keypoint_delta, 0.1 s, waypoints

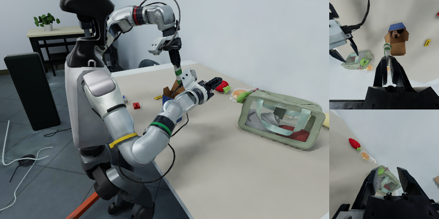R 176 263 631, 68 -7 73, 42 -78 -46, 43. L 45 223 719, 24 97 -2, -59 16 79, 6. Camera 483, 0 50 86, 100 0 0

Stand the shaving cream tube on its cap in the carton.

R493496498481512511498511509 L479520476504493539496501545
